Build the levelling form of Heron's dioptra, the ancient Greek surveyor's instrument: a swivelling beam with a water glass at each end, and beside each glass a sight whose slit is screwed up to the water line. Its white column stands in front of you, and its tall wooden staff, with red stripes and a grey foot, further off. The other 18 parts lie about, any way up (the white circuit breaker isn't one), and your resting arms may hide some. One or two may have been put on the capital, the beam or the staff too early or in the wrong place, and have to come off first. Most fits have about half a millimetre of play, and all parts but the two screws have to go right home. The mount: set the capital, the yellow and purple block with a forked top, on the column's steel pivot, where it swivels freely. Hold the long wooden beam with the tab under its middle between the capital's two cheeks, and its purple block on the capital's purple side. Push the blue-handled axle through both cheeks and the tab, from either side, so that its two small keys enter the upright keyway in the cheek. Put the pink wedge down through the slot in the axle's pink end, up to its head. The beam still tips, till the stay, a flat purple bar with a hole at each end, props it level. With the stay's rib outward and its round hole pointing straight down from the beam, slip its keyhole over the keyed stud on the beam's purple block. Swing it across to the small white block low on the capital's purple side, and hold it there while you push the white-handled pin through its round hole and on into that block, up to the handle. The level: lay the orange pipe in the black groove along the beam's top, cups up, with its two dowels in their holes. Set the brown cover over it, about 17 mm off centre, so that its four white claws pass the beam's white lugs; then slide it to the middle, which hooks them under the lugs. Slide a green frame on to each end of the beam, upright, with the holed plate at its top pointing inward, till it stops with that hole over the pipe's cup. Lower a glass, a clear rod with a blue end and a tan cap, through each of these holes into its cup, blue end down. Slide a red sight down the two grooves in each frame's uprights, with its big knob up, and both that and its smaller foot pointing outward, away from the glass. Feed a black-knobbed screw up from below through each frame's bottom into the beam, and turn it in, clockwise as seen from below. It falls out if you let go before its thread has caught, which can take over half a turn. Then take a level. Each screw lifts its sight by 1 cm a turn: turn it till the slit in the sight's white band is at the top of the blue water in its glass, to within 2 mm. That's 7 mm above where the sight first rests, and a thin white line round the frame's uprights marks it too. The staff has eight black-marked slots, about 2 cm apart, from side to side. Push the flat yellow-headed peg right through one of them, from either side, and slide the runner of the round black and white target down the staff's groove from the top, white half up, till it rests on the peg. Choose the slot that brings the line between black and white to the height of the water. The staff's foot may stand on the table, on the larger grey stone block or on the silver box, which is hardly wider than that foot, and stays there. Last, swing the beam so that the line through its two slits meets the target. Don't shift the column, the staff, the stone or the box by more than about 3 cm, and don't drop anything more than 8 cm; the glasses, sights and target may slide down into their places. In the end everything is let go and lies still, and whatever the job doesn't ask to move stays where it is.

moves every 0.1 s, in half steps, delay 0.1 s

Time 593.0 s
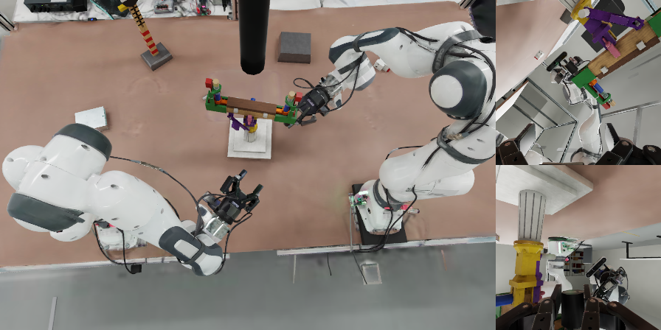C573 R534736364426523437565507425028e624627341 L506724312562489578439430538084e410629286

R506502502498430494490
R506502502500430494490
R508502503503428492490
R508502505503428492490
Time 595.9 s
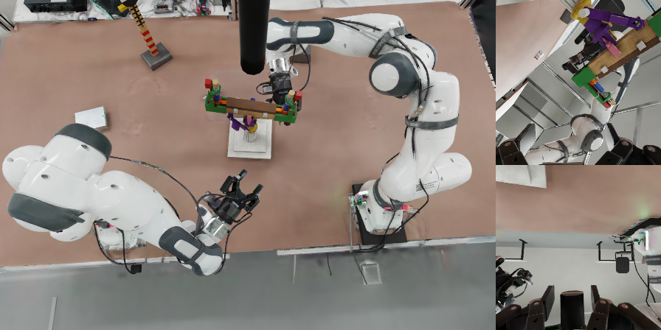C573 R537736363517527405598504519050e604658369 L506724312562489578439430538084e410629286

hold
hold
hold
hold
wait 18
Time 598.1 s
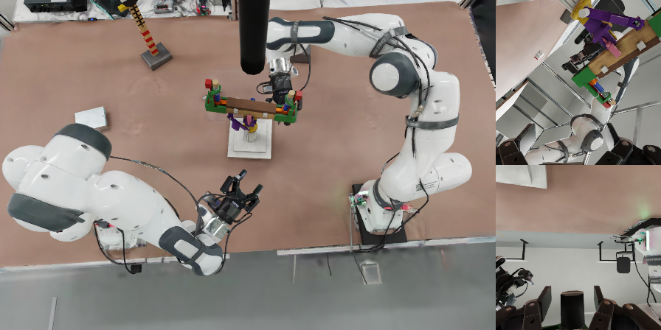C573 R537736364517527405598505518054e604658369 L506724312562489578439430538084e410629286

hold
hold
hold
hold
R500500506 L490506503498498502484
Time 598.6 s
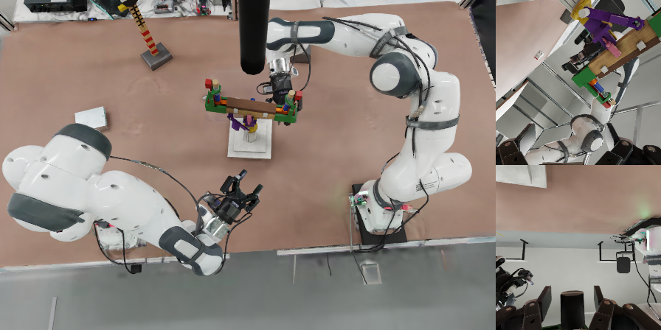C573 R537736363517527405598504518054e604657368 L506724312562489578439430538084e410629286

R497498510 L480512507496494502484
R497496518 L447532519490486505485
R494494526 L416550527486476507500
R492490538 L386566535481468509500
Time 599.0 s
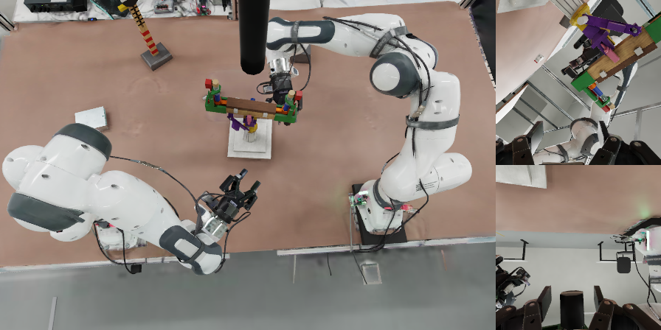C573 R537736364516527405598504518054e604657368 L503727314559491580439430537068e410629286

R491486548 L367576540477464511500
R490484555 L357582543475460510500
R488486561 L353582547473456510500
R486492561 L352580551471452510500
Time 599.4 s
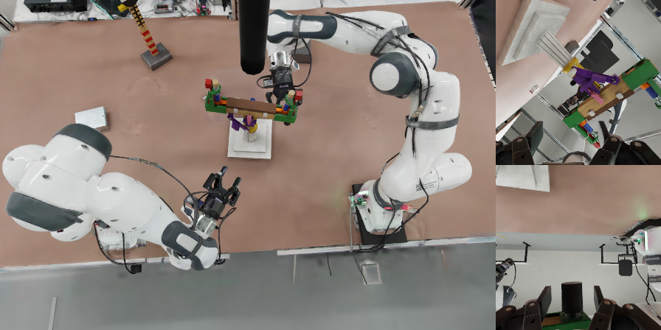C573 R536733369515530406598505517054e604658369 L484739320544503590437430534068e410629286

R486496561494496500500 L354578553467448510500
R490498559494498500500 L356574557463442508500
R496498558 L356568561462438506500
R509490555492506499500 L358562563460436501500
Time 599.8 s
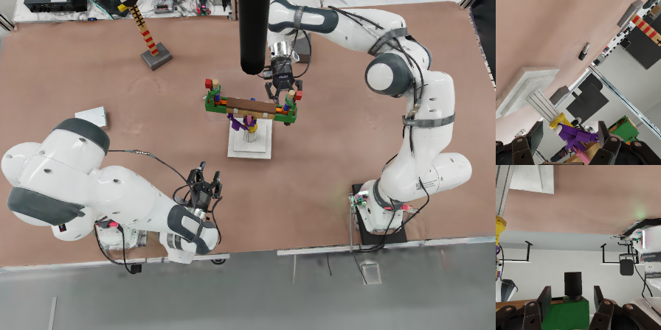C573 R536730376513529405599506516054e604663371 L462752329518521596433431528068e409628289

R519482551492512499500 L360558563458434499500
R531474546488520501500 L364552563456430495500
R543464541486526503500 L366548564456428493500
R560454536482536505500 L374540564455428489500
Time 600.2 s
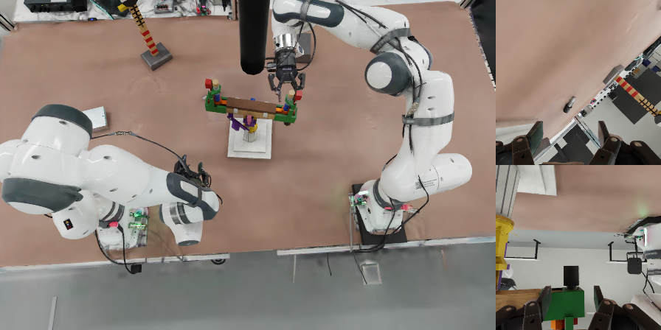C573 R537727383506527404599507508054e607664373 L441763340486542590425437518068e403626295

R570446529482544507500 L380536562455428487500
R570442527480556507500 L388530561457430483500
R565444524479566509500 L396524559459430481500
R548454527477572509500 L406520558461430477500
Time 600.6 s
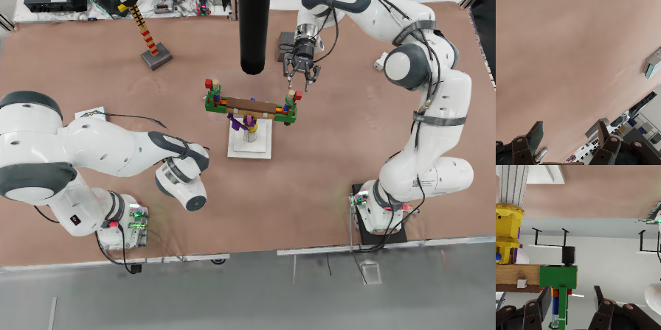C573 R546719391480516403598511482054e619658373 L422770351460562567416445501068e394623300

R532464528477574511500 L416518557462428473500
R504478532477576511500 L430514558466428470500
R484488535477574511500 L442512560468428468500
R455500539477572511500 L462508566472430466500
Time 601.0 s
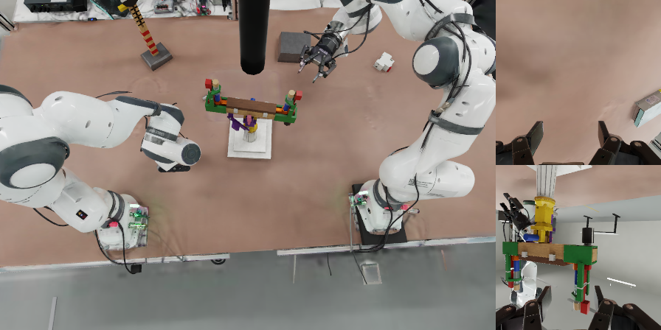C573 R550712399441501419581511442054e632647367 L408773360450579536413455477068e386621304

R437508544479572511500 L475508571474430466500
R423518543483564511500 L491506574478428465500
R419522541485556509500 L503508574480428465500
R432518528492540507500 L519514575484428463500
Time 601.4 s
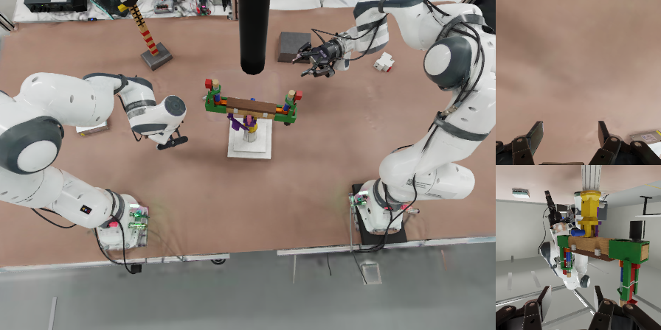C573 R541714409415489449551504414054e635642362 L402773370458591508420468449068e381621308

R445510518496526506500 L531520578486428463500
R464502506502512504500 L545524579488428463500
R476494500506504504500 L553526582488428463500
R484490499506500504500 L563526584492426463500
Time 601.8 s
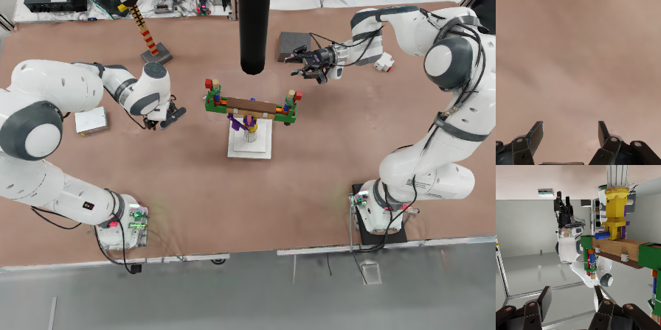C573 R535717412408485464537500407054e635641362 L405771381479597493440481422068e379622313

R486490497506498502500 L567526586494426464500
R486490495506498502500 L575526587496426464500
R486490495506498502500 L583524587500424464500
R486492495506498502500 L595524588502422466500
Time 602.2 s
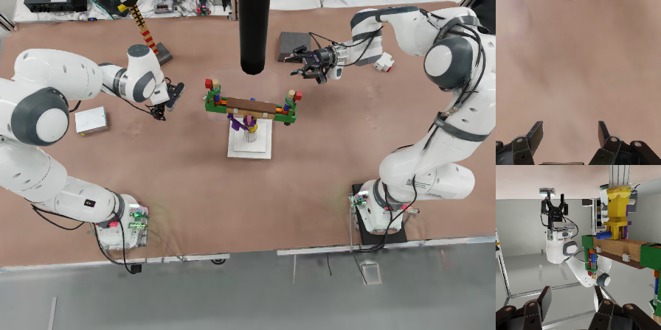C573 R535716412408485464536501407054e634641362 L412771394502599490470491405068e380625320

R488494497 L603524587504420468500
R492498499 L616524590504420470500
L626526590506420470500
R502500504 L629526586506424472500
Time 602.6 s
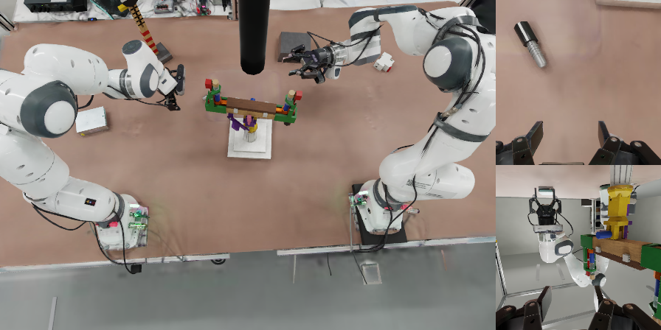C573 R533715411408485463537503407054e634641361 L424771407520598502509500400068e381628325

R502500506 L627528580504430474500
R502500504 L604530561501446480500
R502500504 L585532546499462486500
R502500504 L558530526495476490500
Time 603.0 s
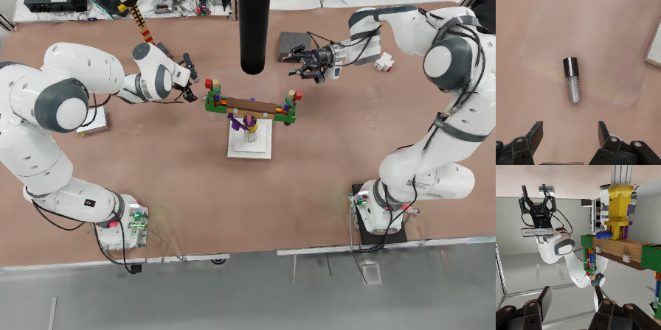C573 R533715411408485463537503407054e634641361 L439771418528595517541504409068e385632331

R502502504 L539528515494486494500
L528526508492492495500
L524526504492494495500
L522528501492494495500
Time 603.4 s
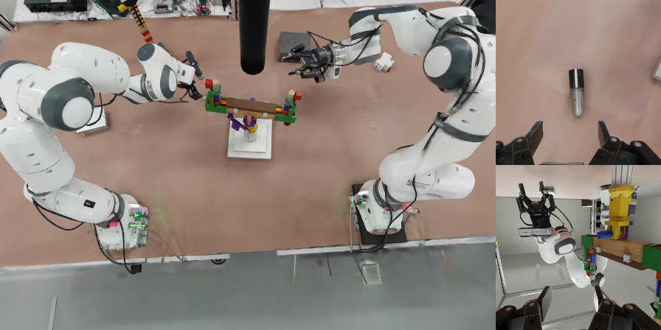C573 R533715412408485463537503407054e634641361 L442771421529594519546504411068e387634333

L522528499492494495500
L520526499494496498500
L516520499
L510510501
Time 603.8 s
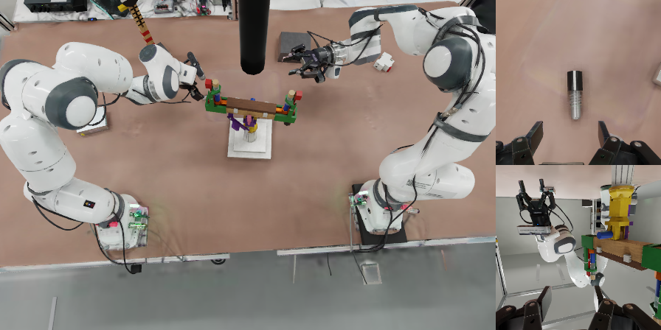C573 R533715412408485463537503407054e634641361 L444774421530594518548501412068e388635334

hold
L496496500
L494494498
L496494496
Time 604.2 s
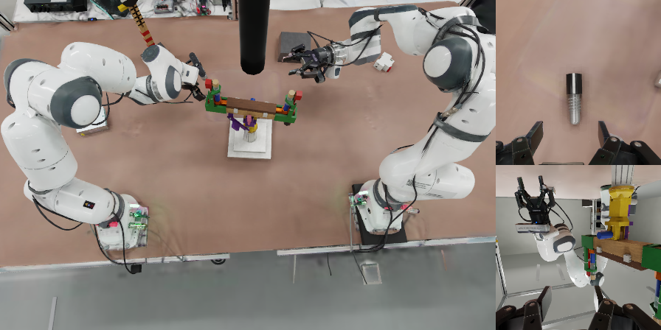C573 R533716412408485463537503407054e634641361 L445775421530594517549501413068e389636336

L496494494
L498494494
L498494494
L498494496
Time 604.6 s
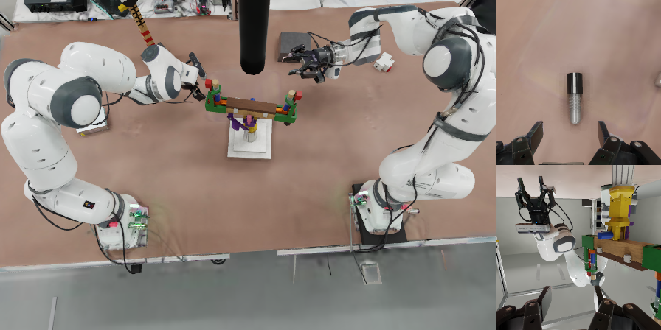C573 R533716412408485464536503407054e634641362 L445775421530594517549500413068e389636336

R500498498 L498494496
R500498496 L498494496
R500498496 L496494496
R500498496 L496496496
R500498496 L496500496
R500498496 L496502496
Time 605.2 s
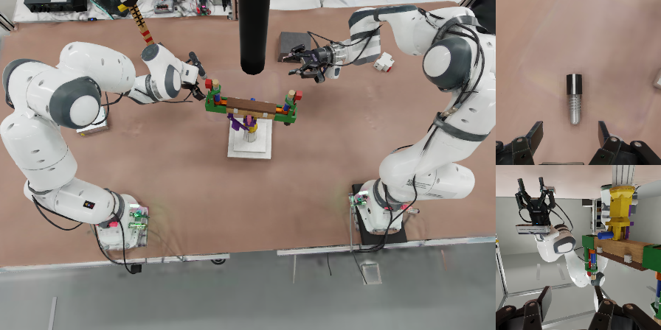C573 R533716412408485464536503407054e634641362 L445774421530594517549500413068e389636335

R500498496 L496502496
L496502496
hold
hold
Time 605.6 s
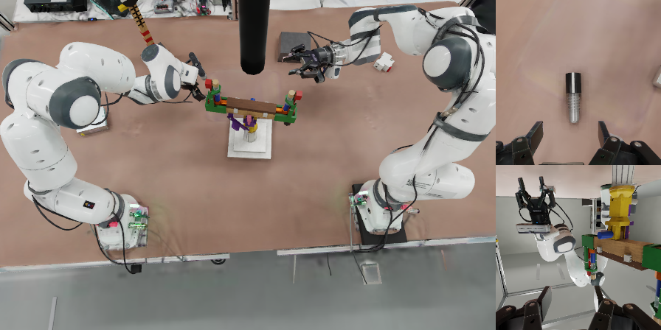C573 R533716412408484463537503407054e634641362 L445775421530594517549500413068e389636335

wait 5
L504502504
L508504507
L521510513
L533514520
L548522531
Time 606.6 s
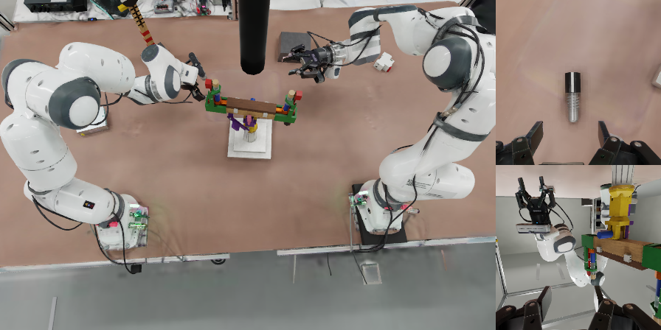C573 R533716412408484463537503407054e634641362 L445774420530594517549500413068e389636335

L561528542
L565540548
L563548550
L555556548
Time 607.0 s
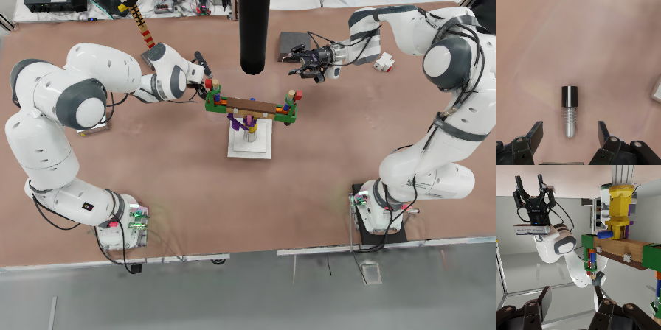C573 R533716412408484463537503407054e634641362 L452774422530594518550500413068e392638336

L547558543
L538558538
L530558534
L524556532
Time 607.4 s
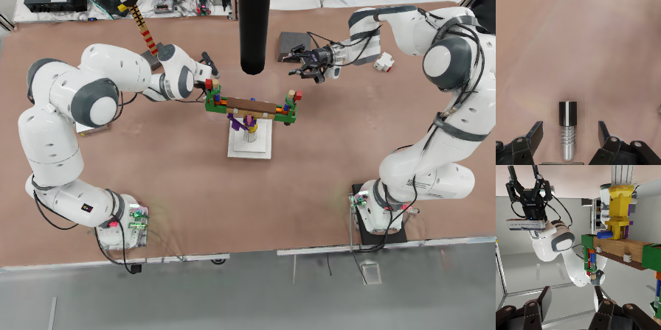C573 R533716412408484463537503407054e634641362 L458780425531594517550500413068e396643340

L522554529
L520550529
L520544527
L518538525
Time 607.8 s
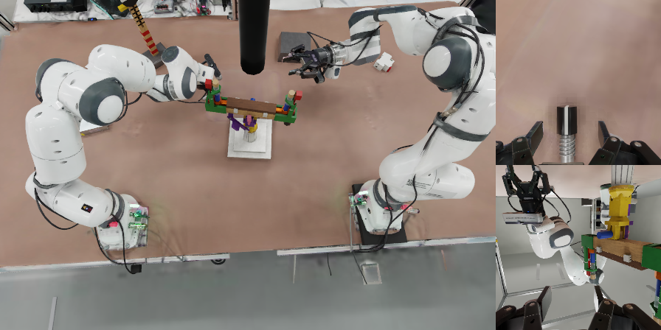C573 R533716412408484463537503407054e634641362 L459784427530594516549499413068e398646343

L516532525
L513528523
L511524523
L511524521
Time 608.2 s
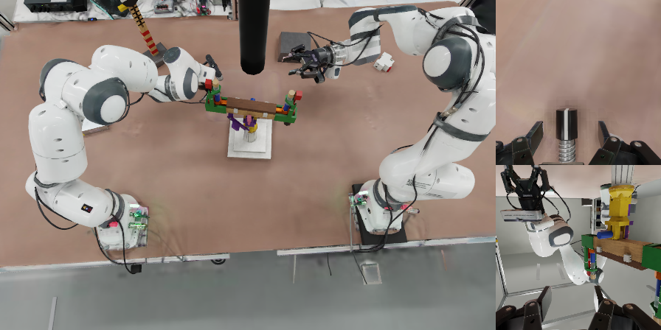C573 R533716412408484463537503407054e634641362 L460786427530594516549499413068e398648344

L511524521
L511524521
L509522519
L507518514
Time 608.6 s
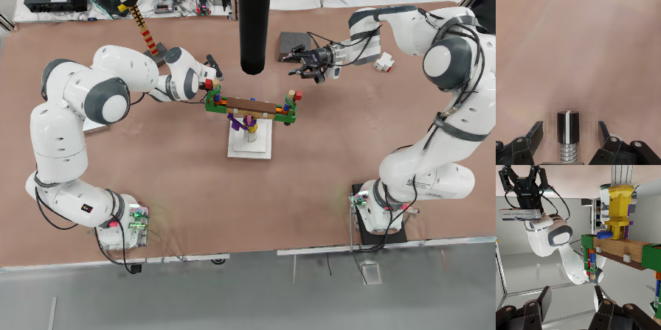C573 R533716412408484463537503407054e634641362 L461787428530594517549500413068e399649345

L503510508
hold
L500494498
L498492496
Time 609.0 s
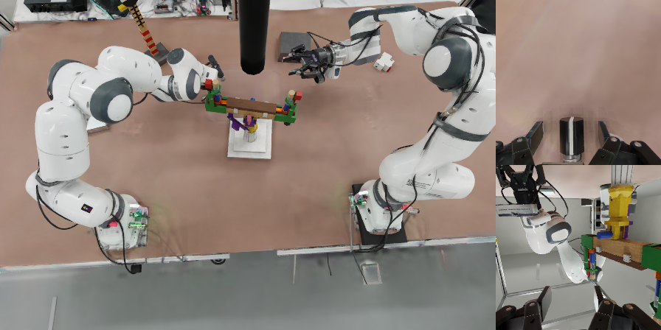C573 R533716412408484463537503407054e634641362 L461790430530594517549500413068e400652347

L498492496
L496494496
L496494496
L496494496
L496494494
L496494494
L496494494
L496496494
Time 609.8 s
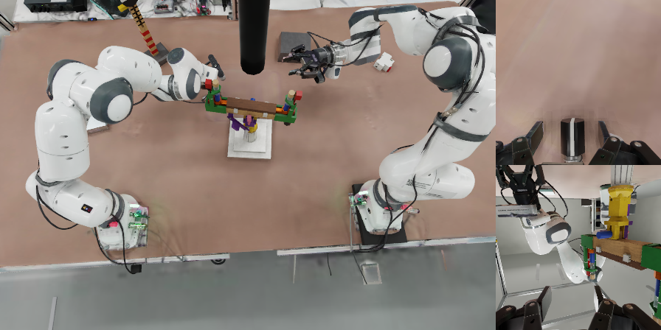C573 R533716412408485463537503407054e634641361 L462789431530594518549501413068e400652346

L497498492
L497500492
L497502492
L498500494
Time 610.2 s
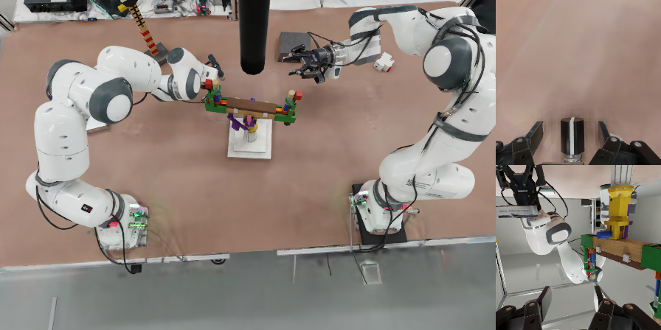C573 R533716412408485463537503407054e634641361 L461789430530594517549501413068e400651346

L498500498500498500460
L500500500500498500460
L500500500500500500460
L502500502500500500460
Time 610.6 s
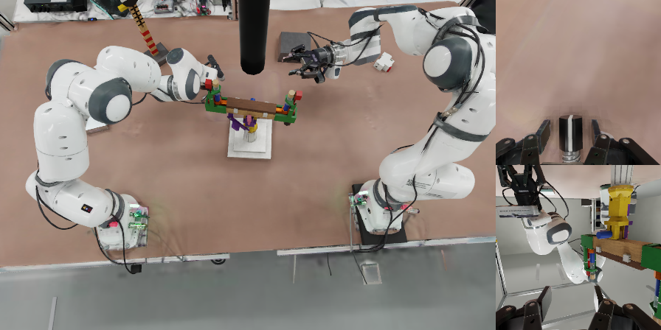C573 R533716412408485463537503407054e634641361 L461789430530594517549500413044e400651346

L500500502500500500464
L500500502500500500472
L500500502500500500472
L500500502500500500472
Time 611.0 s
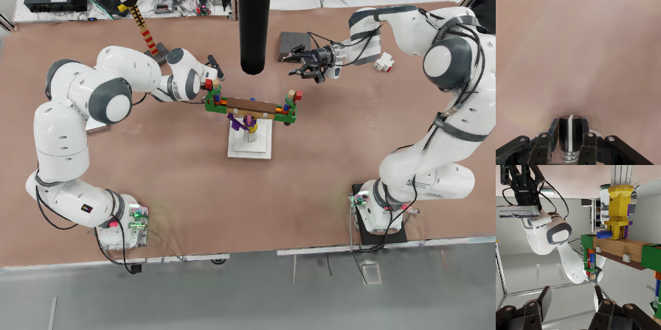C573 R533716412408485463537503407054e634641361 L461789430530594517549501413028e400651346

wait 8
L502494500
L502488500
L502470498498498498490
L502454494494496498490
L501440484486488497490
L500434474478480497490
L501438458466470496490
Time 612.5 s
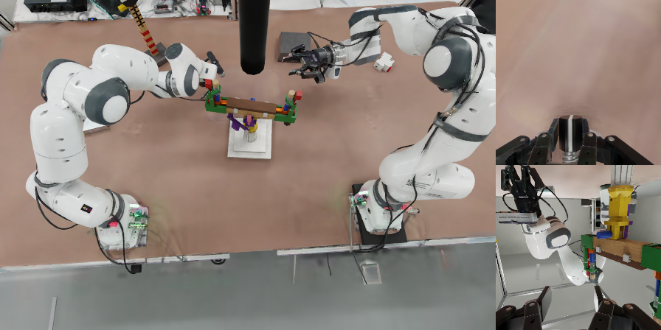C573 R533716412408485463537503407054e634641361 L461783429530594515552497415028e399648344

L503446448458462495490
L506456440450454495490
L508462438446450495490
L514466439442446494490
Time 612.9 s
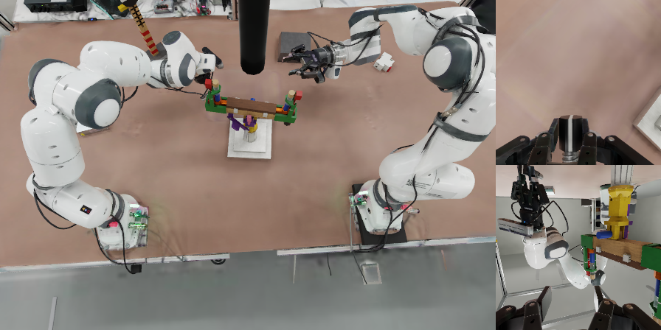C573 R533716412408485463537503407054e634641361 L461775421529596499568479430028e397642339

L520466441440446494490
L524466443440446494490
L526464446440446494490
L525462448438448496490
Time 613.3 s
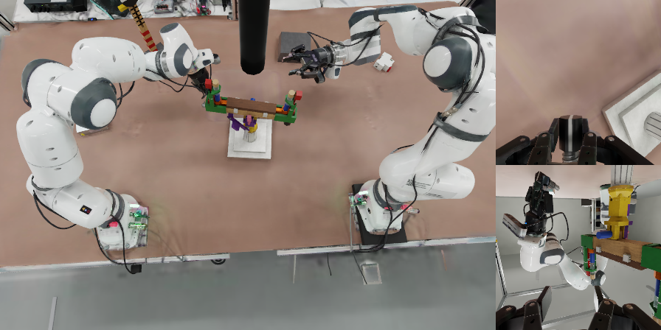C573 R533716412408485463537503407054e634641361 L461770408532592475585461465028e395640338

L523460447436448496490
L523458449436450496490
L525460452436452498490
L525462452434454498490
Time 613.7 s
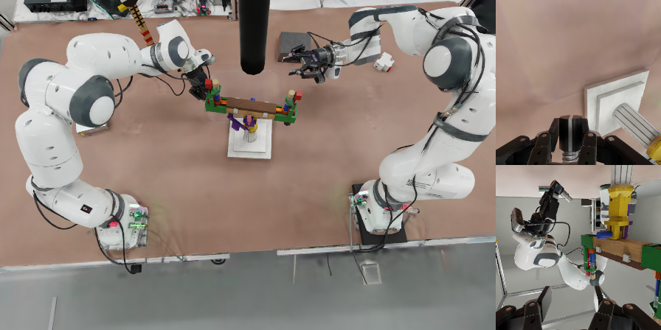C573 R533716412408485463537503407054e634641361 L461764399537582457591458498028e394640338

L529464452432454500490
L531466452432456502490
L531468454430460501490
L533468452428462501490
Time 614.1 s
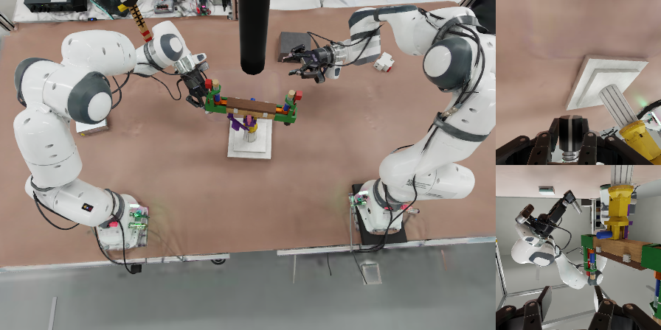C573 R533716412408485463537503407054e634641361 L462758388545566440589468532028e392641340

L533466454426464501490
L535464458430470501490
L534460462434474502490
L534458474448478499490
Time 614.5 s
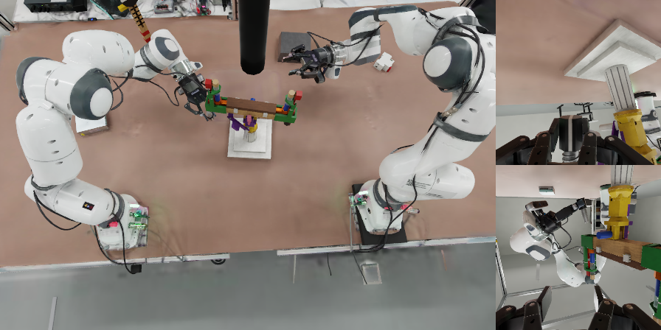C573 R533716412408485463537503407054e634641361 L462752377552545427584491554028e390643343

L533454486460482495490
L530462500476486492490
L526468508487490491490
L523478512493490492490
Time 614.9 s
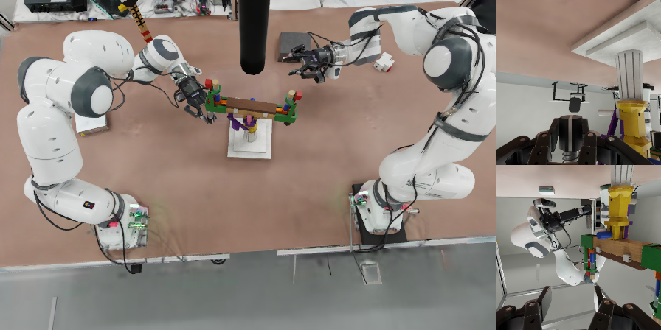C573 R533716412408485463537503407054e634641361 L464746372555532422581505559028e389645345

L523482514497492492490
L523484516497492490490
L523486516499492490490
L523486516499492490490
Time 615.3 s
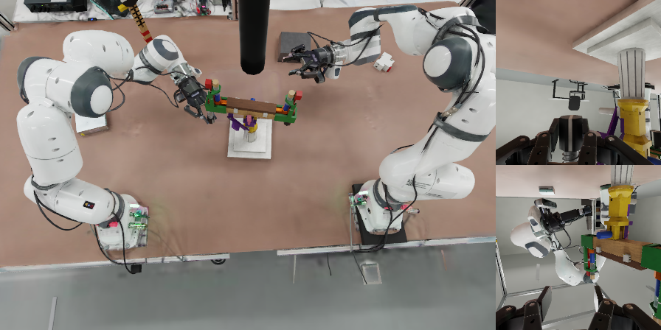C573 R533716412408485463537503407054e634641361 L464746372554531422581506559028e389645345

L523486518499492490490
L517490515499492492490
L511496513500496494490
L507502508
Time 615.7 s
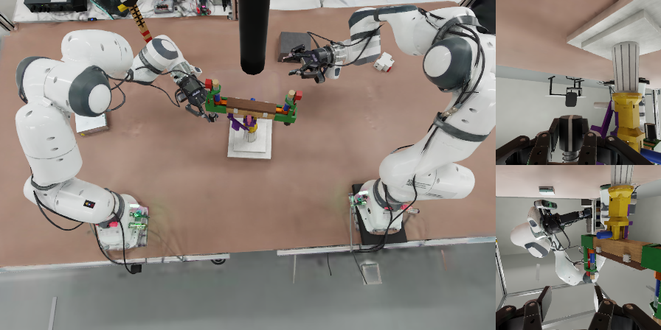C573 R533716412408485463537503407054e634641361 L466743373558528423579504561028e388645345

L506506504
L504508502
L504510502
L502510502
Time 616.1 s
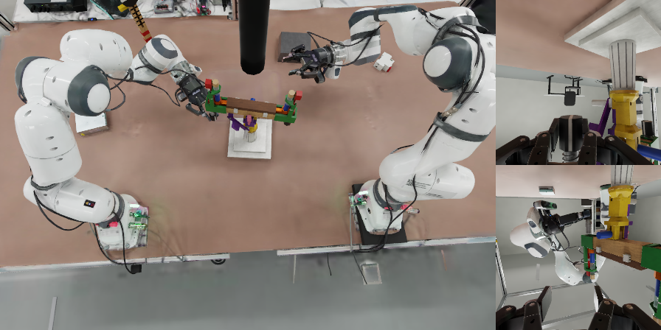C573 R533716412408485463537503407054e634641361 L466743373559528424579503562028e388645345

L502508502
L502506502
hold
hold
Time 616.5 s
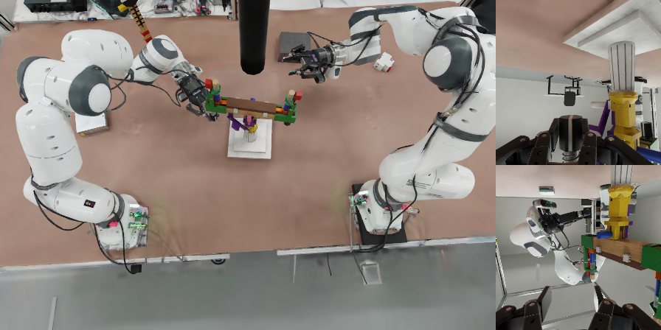C573 R533716412408485463537503407054e634641361 L467744374559528424579503562028e388645346

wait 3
L500498498
L500496496
L500494496
L500492496
L500492498
L498492498
L498492498
L498494496
L498494496
L498494496
L498494496
L498494496
L498494498
L496494498
L496496498
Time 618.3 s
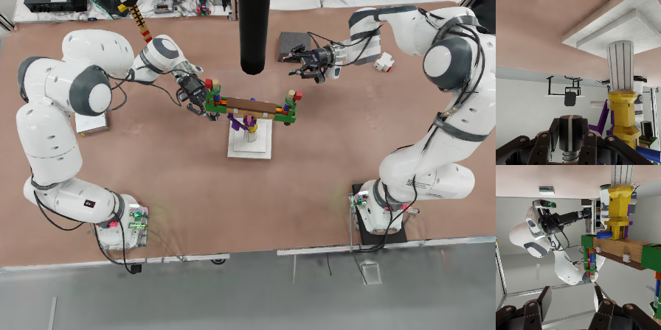C573 R533716412408485463537503407054e634641361 L467744374558528424579502561028e388645346

L496496496
L496498496
L496500496
L496500496
L496500496
hold
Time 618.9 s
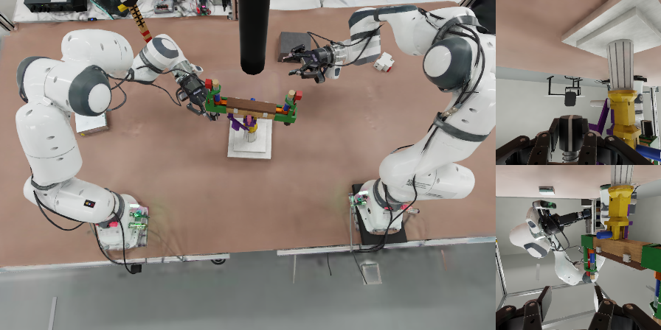C573 R533716412408485463537503407054e634641361 L467743374558528424579502561028e388645346

hold
hold
hold
hold
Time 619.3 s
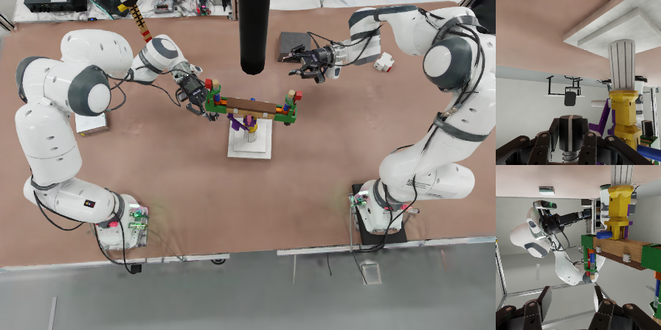C573 R533716412408485463537503407054e634641361 L467743374558528424579503562028e388645345

hold
hold
L500498500
L500496500500498502490
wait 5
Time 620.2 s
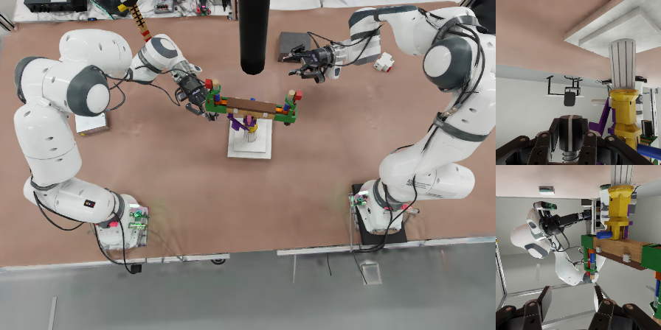C573 R533716412408485463537503407054e634641361 L466742373559528424579503562028e388644345

hold
L504502502
L504502502
L504502502
L504502502
L502504502
L502504502
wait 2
